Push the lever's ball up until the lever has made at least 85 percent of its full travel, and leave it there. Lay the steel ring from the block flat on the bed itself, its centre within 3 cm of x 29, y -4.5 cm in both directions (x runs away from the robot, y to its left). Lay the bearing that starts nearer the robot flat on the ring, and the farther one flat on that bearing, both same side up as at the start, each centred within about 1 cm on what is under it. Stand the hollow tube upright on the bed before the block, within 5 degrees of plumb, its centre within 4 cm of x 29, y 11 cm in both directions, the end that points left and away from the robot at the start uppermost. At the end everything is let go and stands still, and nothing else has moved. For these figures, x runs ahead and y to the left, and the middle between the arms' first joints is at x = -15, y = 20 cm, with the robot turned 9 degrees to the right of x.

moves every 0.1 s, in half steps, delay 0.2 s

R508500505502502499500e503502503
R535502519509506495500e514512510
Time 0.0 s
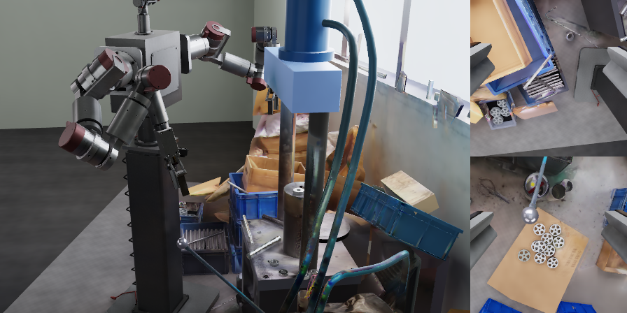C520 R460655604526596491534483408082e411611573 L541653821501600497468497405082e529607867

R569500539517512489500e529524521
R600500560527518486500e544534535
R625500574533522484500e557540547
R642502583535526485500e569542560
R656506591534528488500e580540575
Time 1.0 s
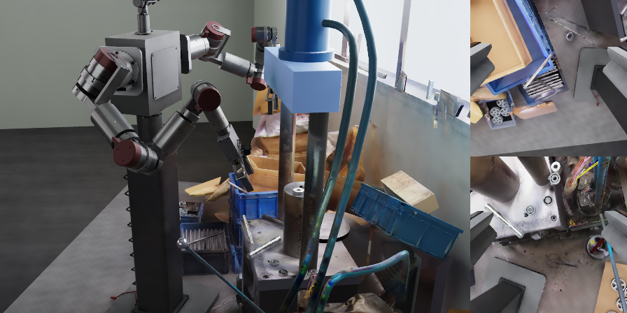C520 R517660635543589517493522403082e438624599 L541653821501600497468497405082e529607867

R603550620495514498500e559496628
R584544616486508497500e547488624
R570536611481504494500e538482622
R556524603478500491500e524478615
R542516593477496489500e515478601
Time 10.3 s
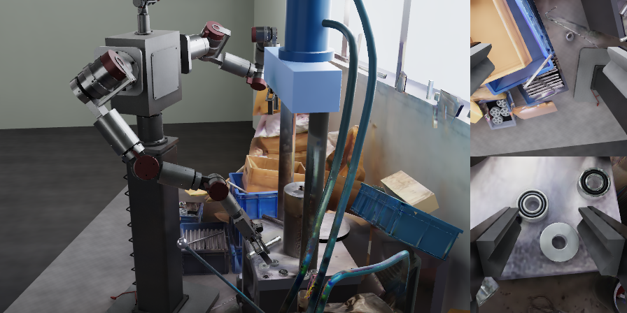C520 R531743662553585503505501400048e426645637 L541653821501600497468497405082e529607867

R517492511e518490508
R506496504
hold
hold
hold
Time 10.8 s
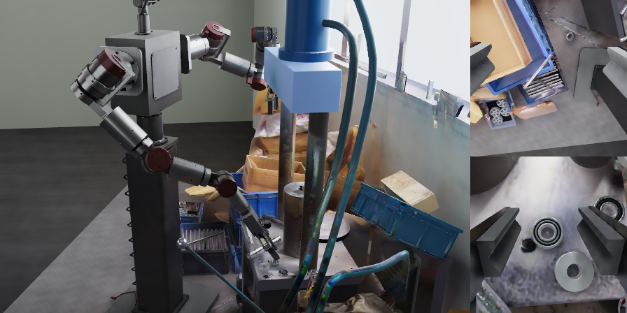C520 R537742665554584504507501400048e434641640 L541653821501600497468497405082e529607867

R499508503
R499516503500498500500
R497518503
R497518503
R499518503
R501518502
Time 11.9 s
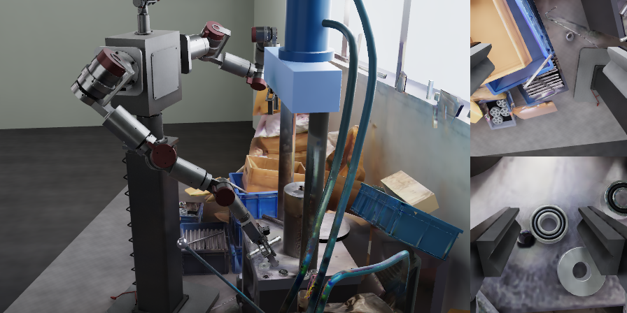C520 R536749666553584504507500400044e436640643 L541653821501600497468497405082e529607867

R500500500500500500490
R500500500500500500490
R500502500500500500490
R500492500
R500486500
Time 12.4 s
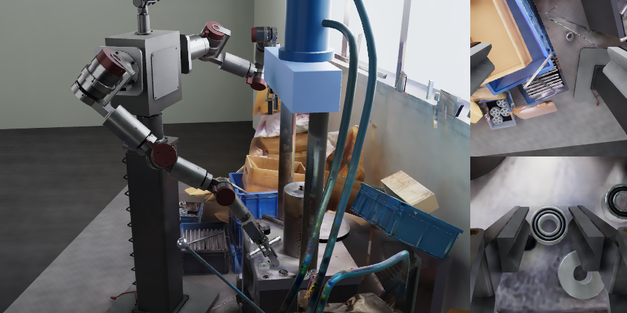C520 R536749666554584504508500400033e436640643 L541653821501600497468497405082e529607867

R494480494
R488478490
R469472473
R454462461
R463484469
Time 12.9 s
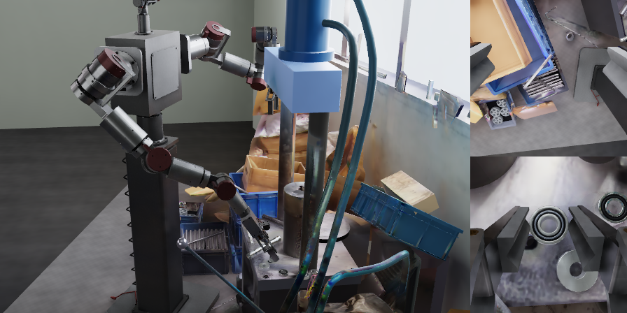C520 R535743666554584505509500400033e433642640 L541653821501600497468497405082e529607867

R486502486
hold
hold
hold
R495504498
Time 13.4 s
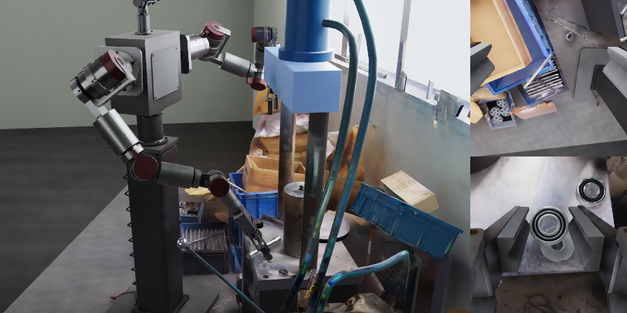C520 R530740661553584504508500400033e425646633 L541653821501600497468497405082e529607867

R490508497
R488510491
R488512490
R493508492
R496510495
R497514497
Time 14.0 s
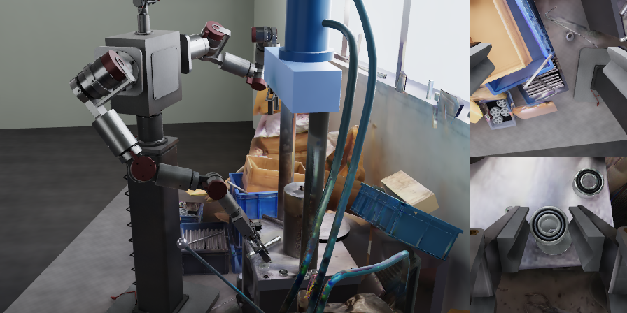C520 R528741660553584504508500400033e424646633 L541653821501600497468497405082e529607867

R497512499
R500508500
R500506500
R500504500500500500514
R500502500500500500513
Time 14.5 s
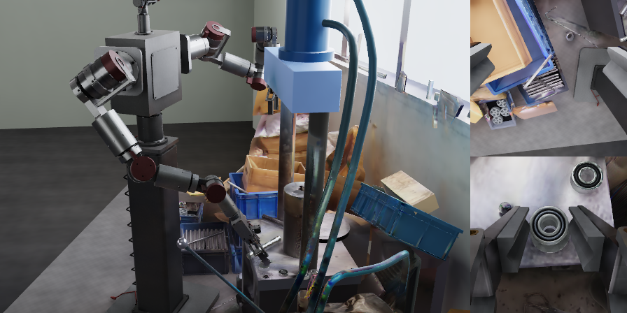C520 R527744659554584504508500400033e423646633 L541653821501600497468497405082e529607867

R500500500500500500510
hold
hold
hold
hold
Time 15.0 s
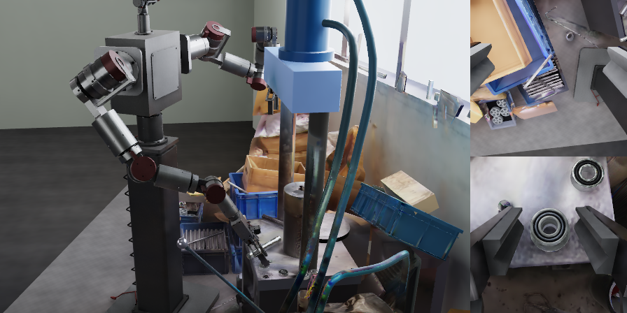C520 R527744659553584504507500400044e423646633 L541653821501600497468497405082e529607867

R500472500
R500446500
R500464500
R499492496
hold
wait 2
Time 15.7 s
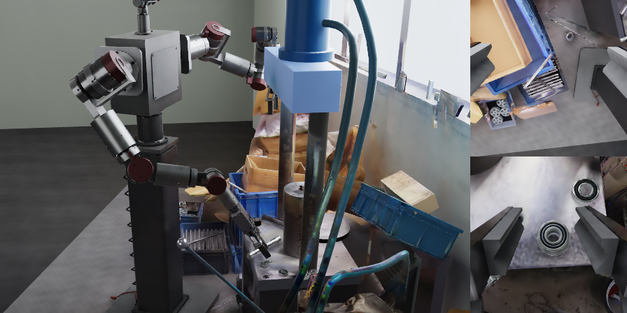C520 R528737660554584505509500400044e423646631 L541653821501600497468497405082e529607867

hold
R505506507e509496501
R515520518504498501500e530490500
R531532516505500502500e553480500
R553528487502506499500e569470503
R574512452498512494500e571466502
R577496430497514491500e561466499
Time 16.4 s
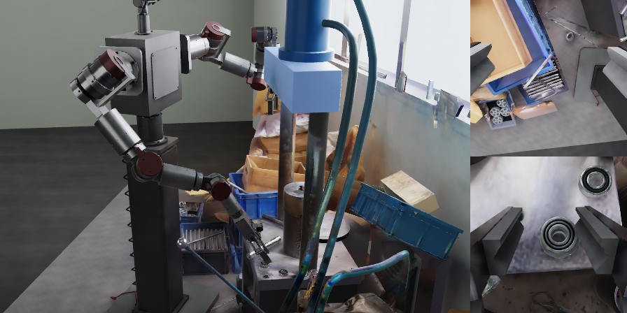C520 R530744661552585506507503400044e428644631 L541653821501600497468497405082e529607867

R560484442495510491500e540476498
R528490473496504495500e517490500
R509496497
hold
hold
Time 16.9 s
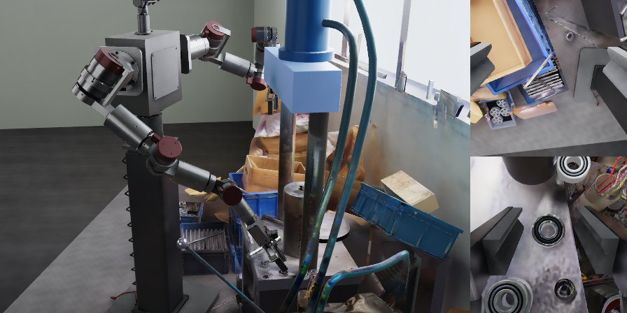C520 R543743649557582499498500400044e440638631 L541653821501600497468497405082e529607867

hold
R499508503
R499516503503500501500
R499522504
R501520504
R502514506
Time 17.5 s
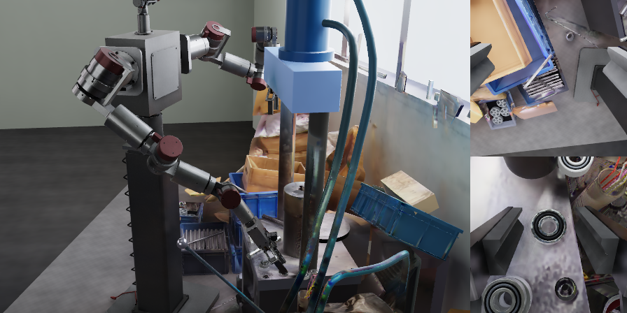C520 R542746649556583500499500400044e440638633 L541653821501600497468497405082e529607867

R501508504
R501502504502502499478
R501500502500502500478
R500500500500500500486
R503500501499498498490
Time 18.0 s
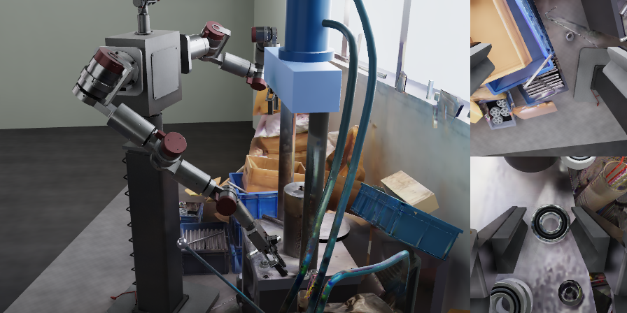C520 R543749649556583500498501400035e442637638 L541653821501600497468497405082e529607867

R500500500500500500490
R500500500500500500490
R500492500
R500486500
R493480498
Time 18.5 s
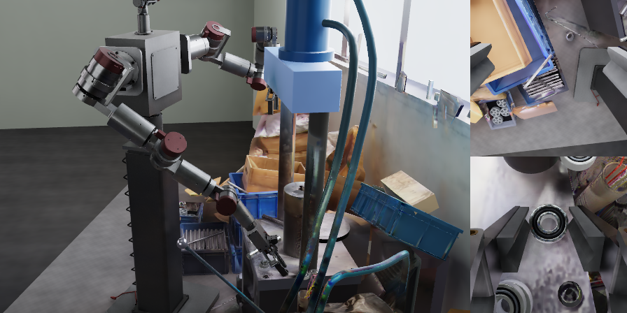C520 R543748650557582500498501400033e441637638 L541653821501600497468497405082e529607867

R482478504
R465472510
R452464520
R445464520
R445466520
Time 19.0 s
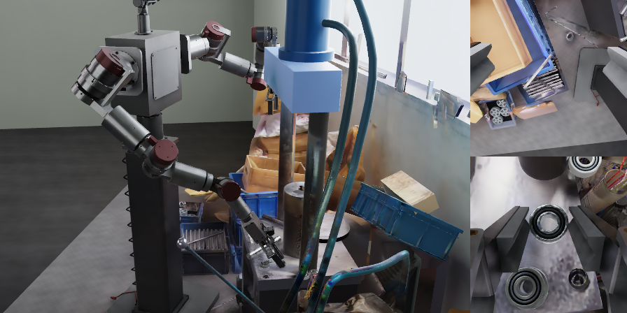C520 R539741653557582500498501400033e436640629 L541653821501600497468497405082e529607867

R468482512
R489498500
R497502499
hold
hold
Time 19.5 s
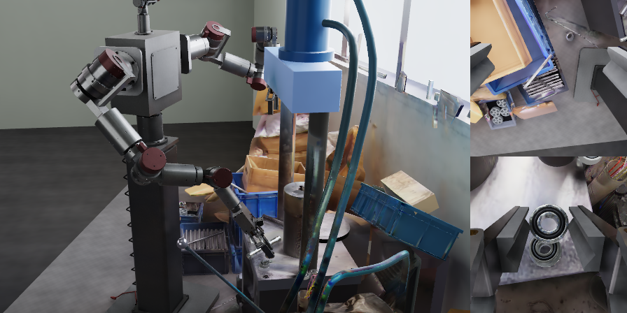C520 R531735657557582500499501400033e429643623 L541653821501600497468497405082e529607867

hold
R494506506
R489514510
R484518510
R484518510
R488520507
R491520505
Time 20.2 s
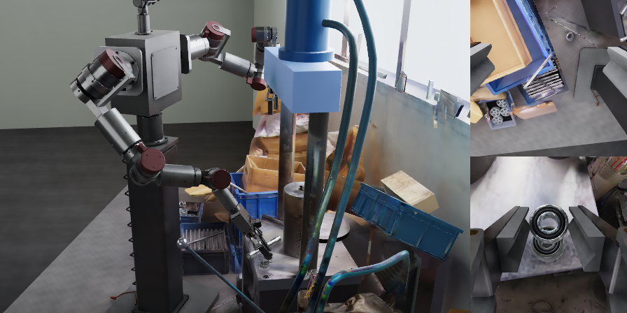C520 R529738658557582500499501400033e427644624 L541653821501600497468497405082e529607867

R497516503
R499510503
R501504502500500500514
R500502500500500500513
R500500500500500500510
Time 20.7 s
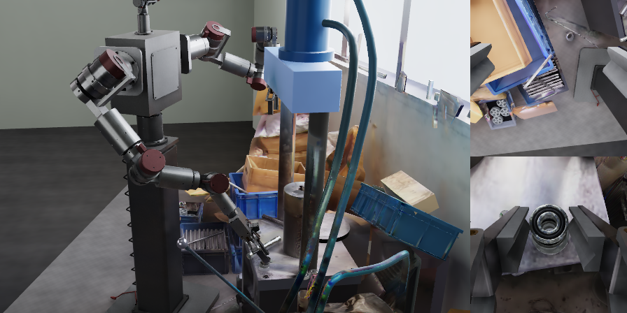C520 R527742659557582500498501400034e427645626 L541653821501600497468497405082e529607867

hold
hold
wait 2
R500486500
R500472500
R498470505498486505500
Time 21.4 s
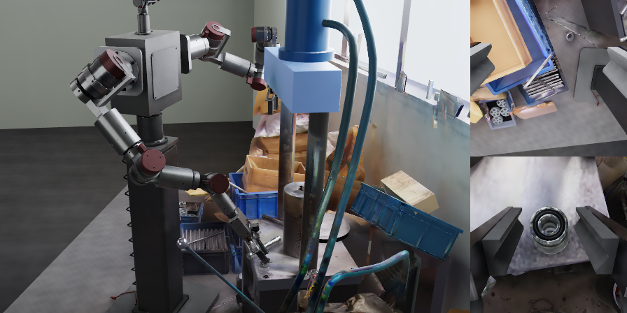C520 R527741659557582500499501400044e427644625 L541653821501600497468497405082e529607867

R495474508495470510500
R494474513497466510500
R493474515497468510500
R496486508498482505500
R503494501
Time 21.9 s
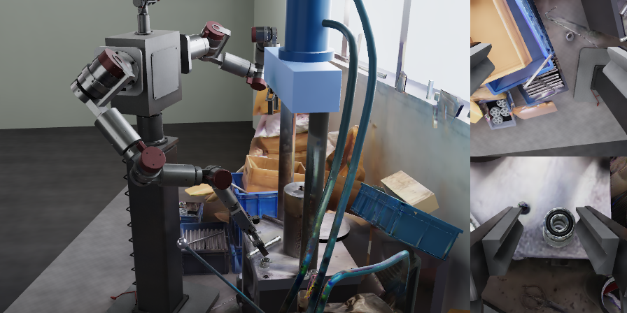C520 R525735662550586509520498402044e429642619 L541653821501600497468497405082e529607867

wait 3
R501500502e498500501
R504500505498496501500e500502506
R507500512496490499500e503502514
R509502520496484499500e504504522
R511504526494480500500e506504528
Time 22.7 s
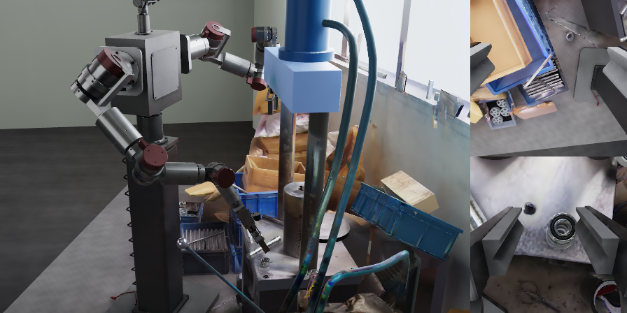C520 R526733664548587511528496404044e431641619 L541653821501600497468497405082e529607867

R510504533494480500500e506504534
R507506538494476500500e507502536
R502510542494472502500e505502538
R497510546494472502500e505502538
R494512547496474501500e503502539
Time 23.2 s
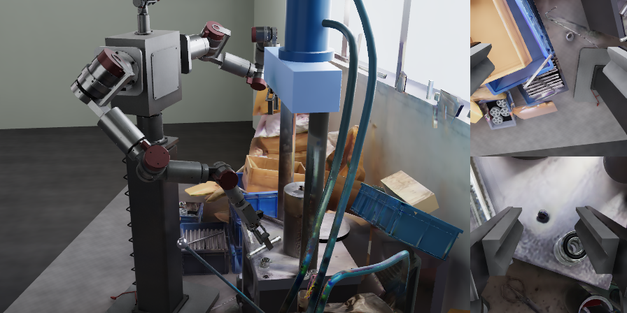C520 R528735670546588515548489413044e433642626 L541653821501600497468497405082e529607867

R490514548496474501500e503500537
R485514548498476501500e502500535
R485512546498476501500e503498531
R484512538499480503500e504498528
R487508530499486503500e504498522
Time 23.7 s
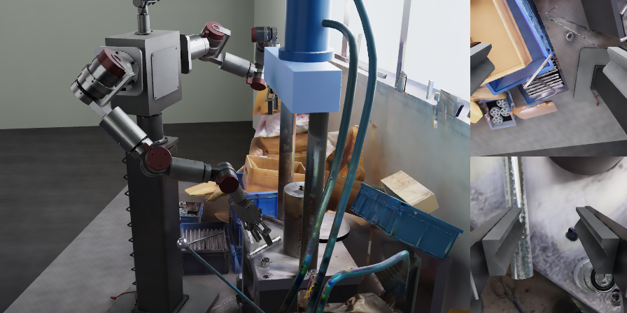C520 R526738681540589522569486429044e434642635 L541653821501600497468497405082e529607867

R492504520501494502500e502498512
R496502508e499500504
hold
hold
hold
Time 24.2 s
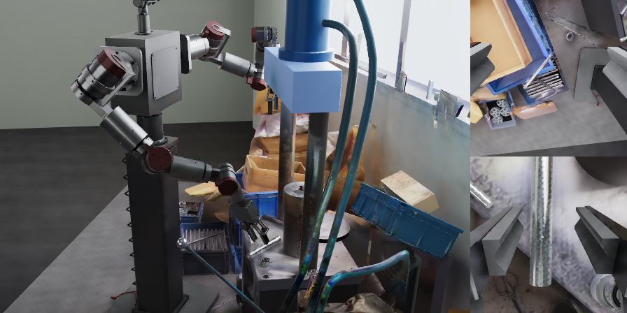C520 R523740686537589525575487435044e434641639 L541653821501600497468497405082e529607867

hold
R499510504
R501518508500502500500
R502522510
R501522508500504500500
R500522506
R499522504
